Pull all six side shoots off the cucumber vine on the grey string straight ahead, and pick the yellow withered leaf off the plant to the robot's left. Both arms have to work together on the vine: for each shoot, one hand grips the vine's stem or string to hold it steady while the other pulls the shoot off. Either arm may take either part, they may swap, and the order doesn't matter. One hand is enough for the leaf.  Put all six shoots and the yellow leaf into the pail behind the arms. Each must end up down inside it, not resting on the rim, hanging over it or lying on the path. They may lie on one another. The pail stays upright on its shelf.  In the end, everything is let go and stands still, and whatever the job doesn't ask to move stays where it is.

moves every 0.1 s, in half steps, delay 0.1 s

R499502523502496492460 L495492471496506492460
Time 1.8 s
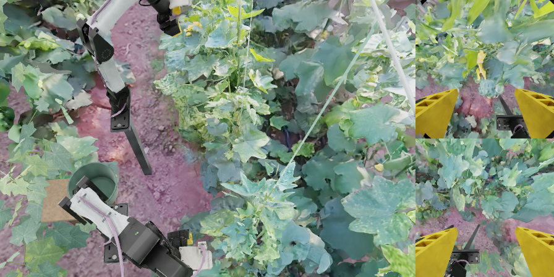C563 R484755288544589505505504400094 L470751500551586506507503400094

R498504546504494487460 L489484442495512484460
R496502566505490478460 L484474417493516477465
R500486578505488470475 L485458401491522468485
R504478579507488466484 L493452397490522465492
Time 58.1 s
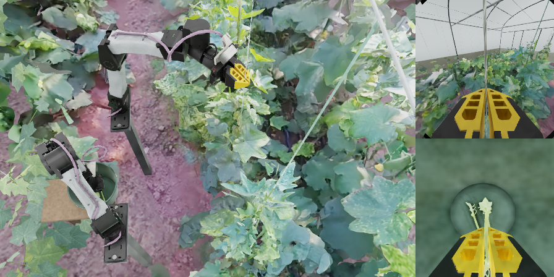C563 R375870381499599515597498524010 L523705398577499436436500423003

R486506510500500506520
R490506505
R494506498
R497506495
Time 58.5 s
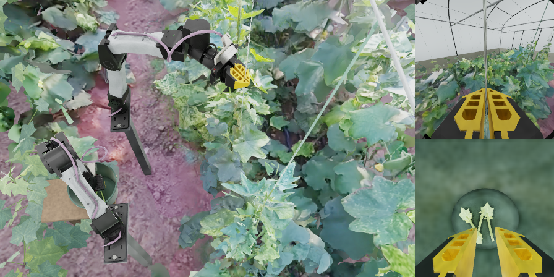C563 R373870383496598518597499524029 L523705398577499436436500423003

R501470492
R502430492
R508394488
R509374486
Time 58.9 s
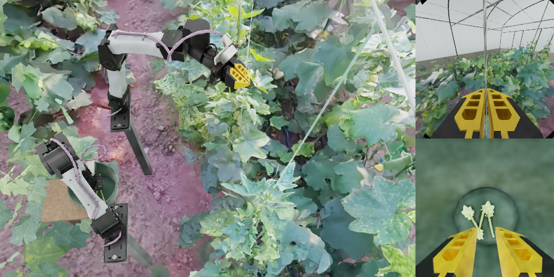C563 R372862384495598517597501524029 L523705398577499436436500423003

R529386457
R545404430490500493500
R561418408487500489500
R563424402488500490500
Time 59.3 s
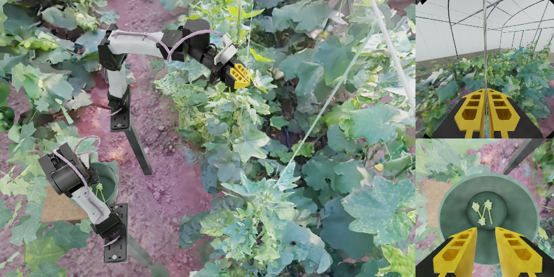C563 R375844379493598520597502524029 L523705398577499436436500423003

R545450426490500493500
R530478451490500493500
R520500471490500493500
R516506478492498493500
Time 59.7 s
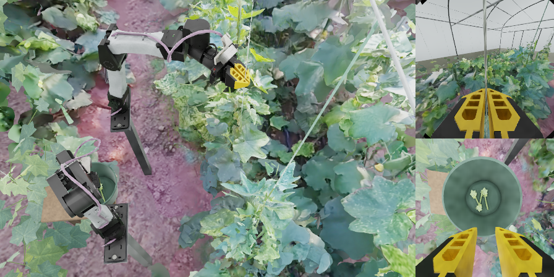C563 R379837372494598518597501524029 L523705398577499436436500423003

R509504484495498496500
R509502486
R506502489
R504500493
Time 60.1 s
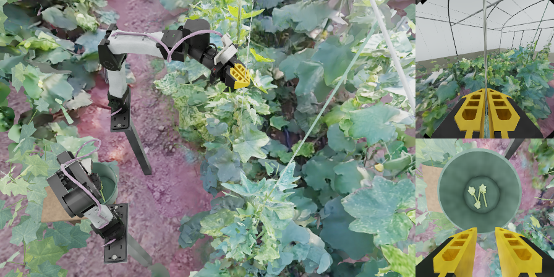C563 R380838371496599515597500524029 L523705398577499436436500423003

hold
hold
R497498501
R497496503
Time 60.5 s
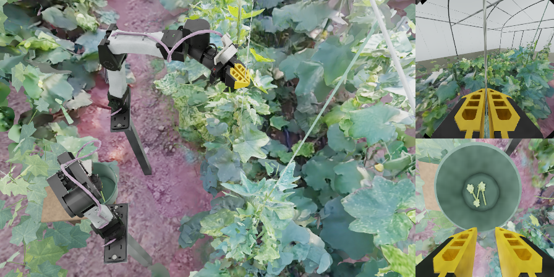C563 R381838370497599515597500524029 L523705398577499436436500423003

R497498503
R499498504
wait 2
R500500506
R502500520506500502500
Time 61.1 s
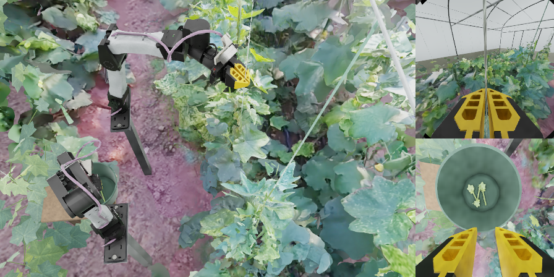C563 R381838370496599515597500524029 L523705398577499436436500423003

R506500540511502504500
R513500565517502505500
R524500590523502505500
R536498610530500503500
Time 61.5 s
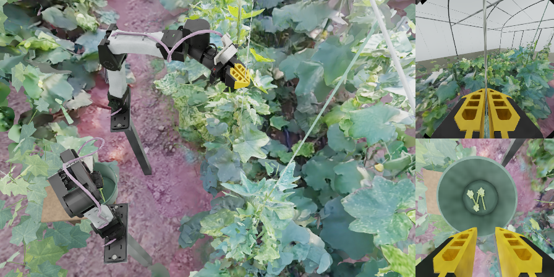C563 R383837377494598521597501523029 L523705398577499436436500423003

R551494630540498500500
R569484646547496496500
R591476657554496490500
R617466659559496481500
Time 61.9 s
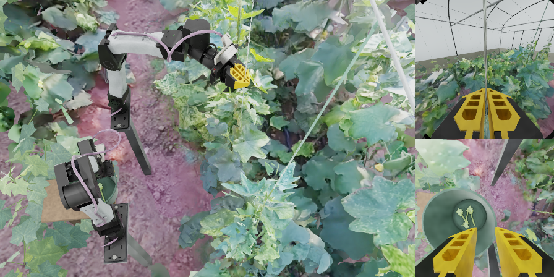C563 R394837393495593537598497519030 L523705398577499436436500423003

R643456657562498469500
R669442648563500459500
R693432633561504448500
R715422610557508439500
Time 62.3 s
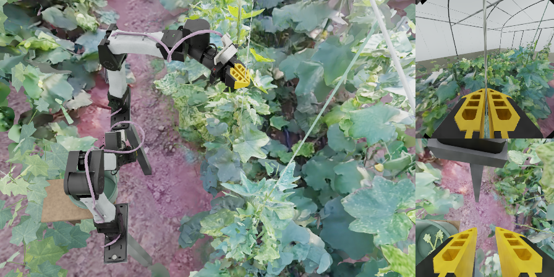C563 R420834411510581558597479512030 L523705398577499436436500423003

R728414581552510430500
R734410549543514424500
R732404517536518421500
R723402491528520419500
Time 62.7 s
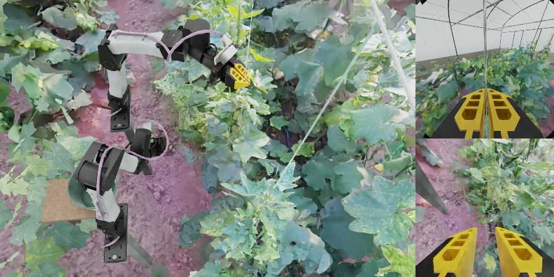C563 R455826416539562569586450497030 L523705398577499436436500423003

R709402470519522420500
R689404453514524423500
R667408444509524427500
R642414438504522434500
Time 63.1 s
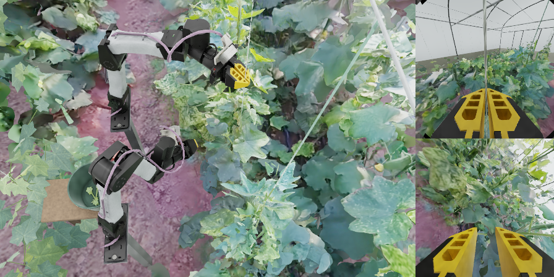C563 R485817407565541564564424484030 L523705398577499436436500423003

R615424442502520442500
R588434455503518453500
R561450473503512465500
R537462489505508477500
